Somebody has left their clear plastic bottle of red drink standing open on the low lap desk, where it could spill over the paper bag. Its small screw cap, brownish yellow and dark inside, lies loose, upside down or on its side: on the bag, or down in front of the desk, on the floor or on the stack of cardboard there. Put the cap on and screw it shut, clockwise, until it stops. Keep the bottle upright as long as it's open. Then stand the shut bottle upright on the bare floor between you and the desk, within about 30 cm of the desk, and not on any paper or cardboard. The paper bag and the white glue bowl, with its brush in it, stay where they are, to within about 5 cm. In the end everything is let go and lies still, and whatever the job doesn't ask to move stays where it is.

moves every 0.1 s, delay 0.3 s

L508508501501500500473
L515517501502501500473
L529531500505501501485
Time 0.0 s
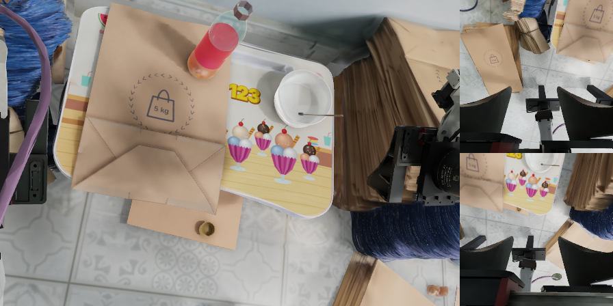C564 R611637294493588546600503509087 L479636279495587548600502507087

L538536496509501501500
L544543492510500501500
L544548491509498500500
L544553492508497500500
L542554493508496500500
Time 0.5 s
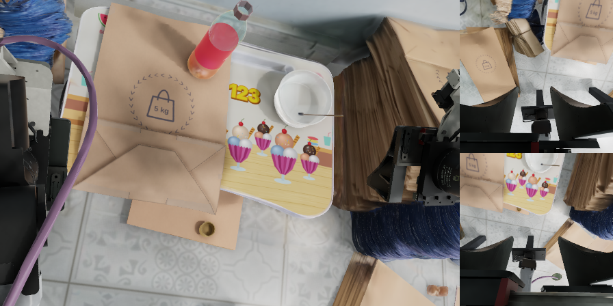C564 R611637294493588546600503509087 L489651281498585552600502501060

L541554494508495500500
L539553495509494499500
L539552496509494499500
L538552496509494500500
L539551497510494500500
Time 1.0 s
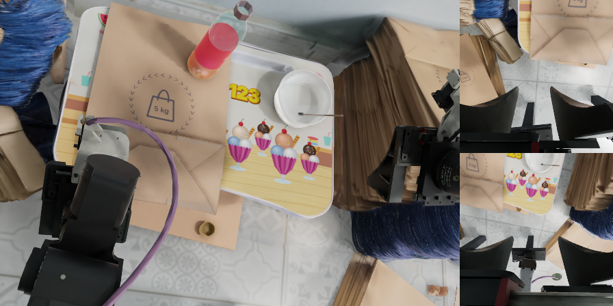C564 R611637294493588546600503509087 L510677279501579561600503495060

L538556496508494501500
L537558495508494501500
L537557496509494501500
L536556495509495501500
L536556495509495502500
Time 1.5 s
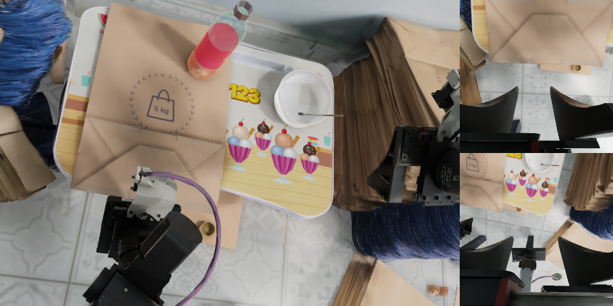C564 R611637294493588546600503509087 L531701277504570571600502492060

L536555496509495502500
L538555497510496502500
L544549503512496499500
L549546507512496498500
L548544510511496498500
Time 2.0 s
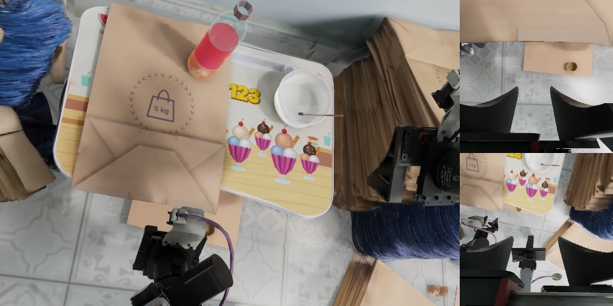C564 R611637294493588546600503509087 L548729273505564577599505490060

L549542512510497497500
L545532514508497497500
L540525514507497497500
L531515512506497497500
L523511509504497499500
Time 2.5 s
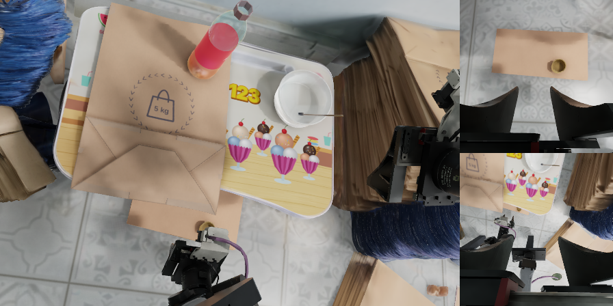C564 R611637294493588546600503509087 L567752273505556583599506489060

L512506505503498500500
L508501504503498499500
L504499503503498499500
L504498503503498499500
L504499502503498499500
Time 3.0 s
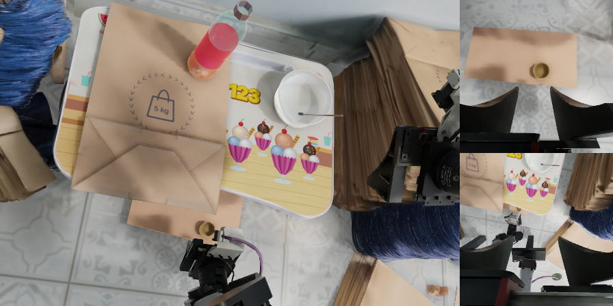C564 R611637294493588546600503509087 L577759276505553585599505490060

L504499502502499499500
L503499501
L502499501
L502499501
hold
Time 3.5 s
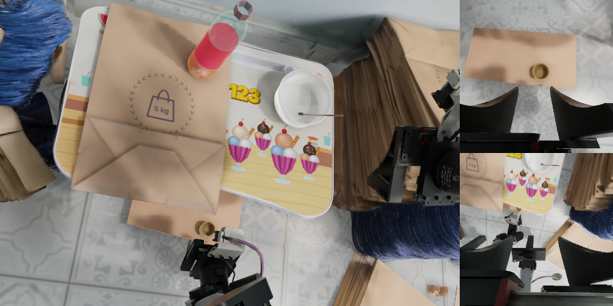C564 R611637294493588546600503509087 L578759277505552585600505491060

hold
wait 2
L503501503
L505503506
L507505511
L506507514
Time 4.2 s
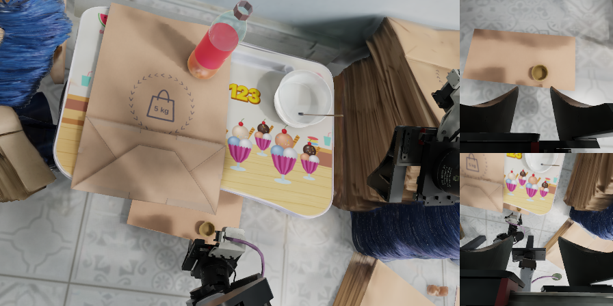C564 R611637294493588546600503509087 L578759277505551586600505492060

L503506511
L499506512
L497507511498501503500
L498508511498501502500
L498506508498501502500
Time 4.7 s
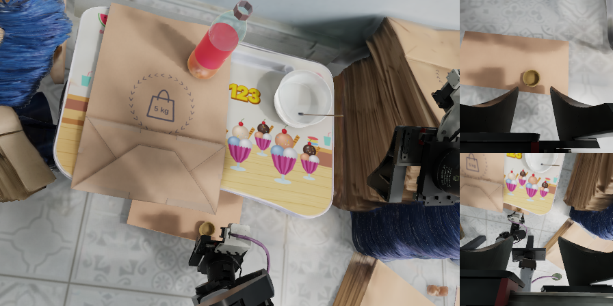C564 R611637294493588546600503509087 L583760280505550587600502492060

L498506508498502502500
L498505509
L498506509
L499505508
L500504507
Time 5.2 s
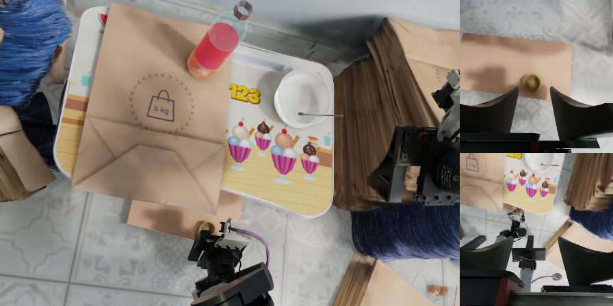C564 R611637294493588546600503509087 L583762283505550586600504493060

L500503506
L500502505
L499502505
L499501504
L499501504
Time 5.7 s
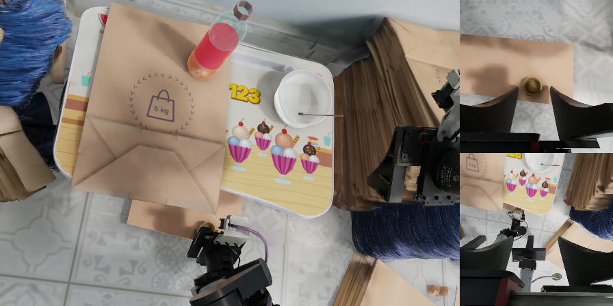C564 R611637294493588546600503509087 L582764285504550586600504492060

L499501504
L499501503
hold
hold
hold
hold
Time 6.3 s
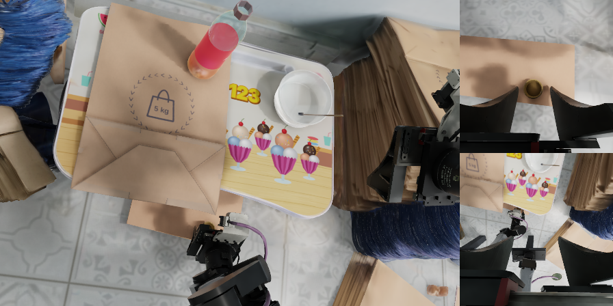C564 R611637294493588546600503509087 L582764286505551586600505492060

hold
L500500500500499500460
L500500500500499500460
L500500500500499500460
L499500500500499500467
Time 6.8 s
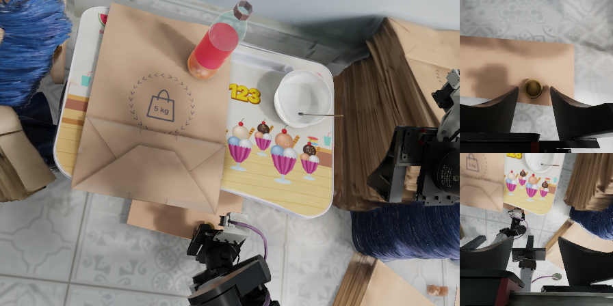C564 R611637294493588546600503509087 L582764286505552585599505491052

L498500500500499500467
L498500500500499500467
hold
hold
hold
hold
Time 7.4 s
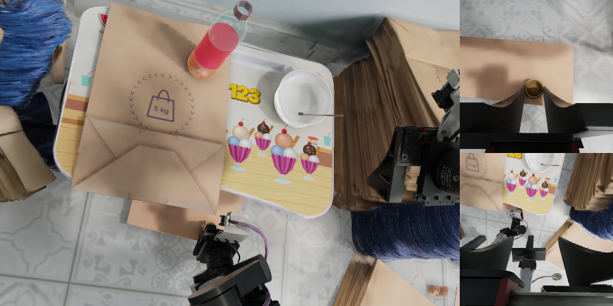C564 R611637294493588546600503509087 L583764286506552586599504491034

R493502499504497502479 L497495493
R487505499508493504479 L495489486
R475505496515487508488 L485479477
R465502492521482512500 L479468470
R458501488523478514500 L474454471500502495490
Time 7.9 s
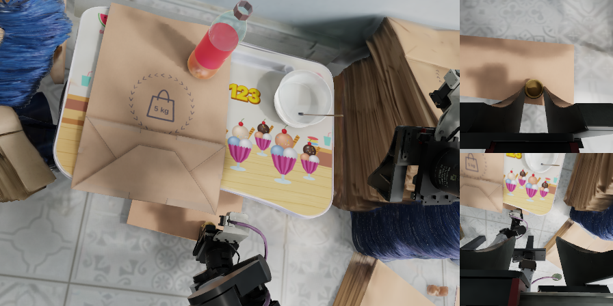C564 R611639295493588547600503509073 L582764285505552586600504492034

R454503488522475515500 L473443478501502490490
R453506489522474515500 L477432488500504482490
R452507489521474515500 L482428492498506477490
R452507487521473514500 L489424498496509472490
R452505486521473514500 L496423499495512469490
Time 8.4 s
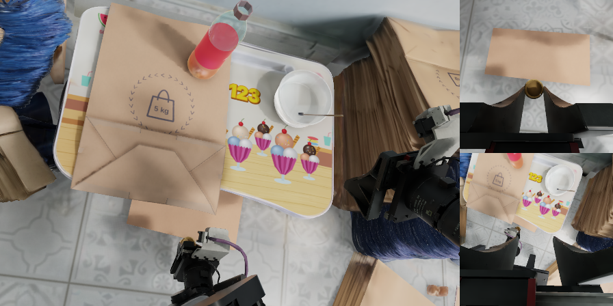C564 R601643294473570567595509529067 L567753274505553585600504492034

R452506485521473514500 L502424499494515468490
R452507484521473514500 L505425498494517467490
R454507483519475514500 L506427499495519466490
R457508481516476514500 L506429499495519466490
R461508481513478513500 L505431499495520466490
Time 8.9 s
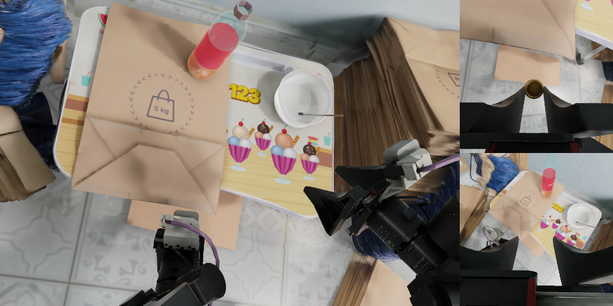C564 R586648293444539573581507558067 L558723277527550582594467490034

R464509482512479512500 L505429499495521465490
R467509483510480510500 L505427499496522464490
R470510483508482509500 L507422500497522463490
R473510485507483508500 L508415503499522462490
R475512487505484508500 L505412503499522462490
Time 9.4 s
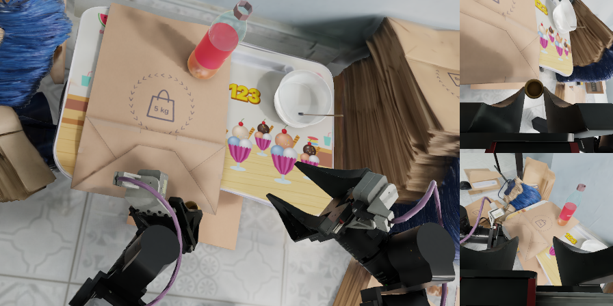C564 R572651290423508563563496578067 L553697284553538576571431486034

R479513489503487506500 L503419499499521466490
R482512489501488505500 L502428496498521470490
R486509490500491504500 L503448492496519478490
R489505491500492503500 L503463491495516484490
R492504492498494501500 L504477490497513490490
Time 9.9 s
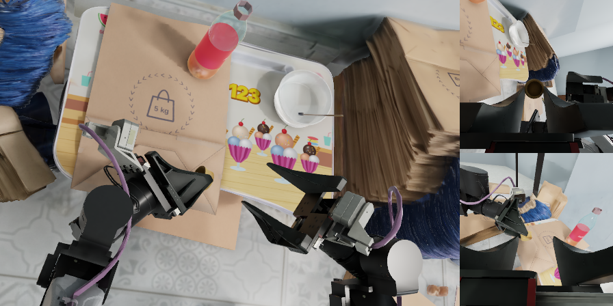C564 R563653287413490548549487586067 L550668292573508567530407479034

R495502494498496501500 L505484491500509494490
R496500494499497500500 L504489492502507497490
R496500495499497500500 L504490493503506499490
R496500495 L503491493504505500490
R497499496 L503491494504504500490
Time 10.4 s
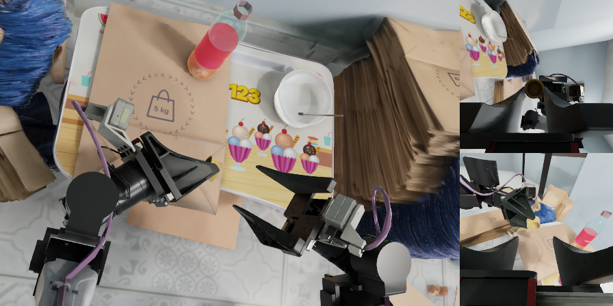C564 R561655286411487543545487588067 L549658293581499559510402484034

R499499497 L502492495504503500490
R500499498 L501492497503502500490
L501494498503501500490
L500495499
L500497499
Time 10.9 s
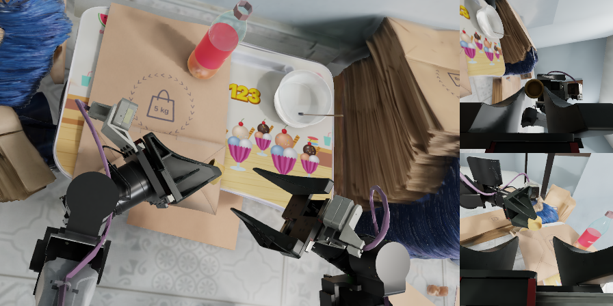C564 R560655285410488541543488590067 L550657291583498556509402483034

L500497499
L500497499
L500498499
hold
hold
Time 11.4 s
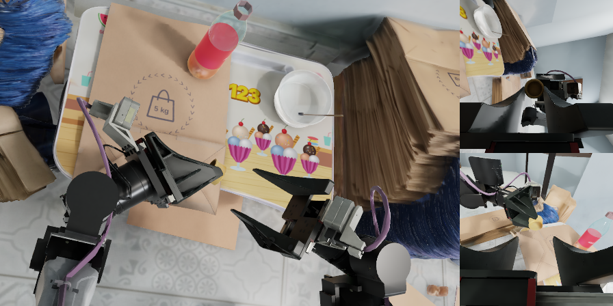C564 R560655285410488541542487590067 L550656291583497555508402482034

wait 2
R496499502
R493499503
R487497505
R484495510
R484493514502503500500
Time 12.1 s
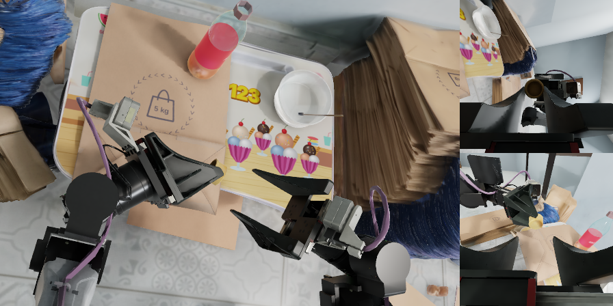C564 R560655284409488540541488590067 L550656291583496555508402480034

R486488517504504501500
R492486516505505501500
R493486516505505501500
R492484515506504501500
R491485515505503501500
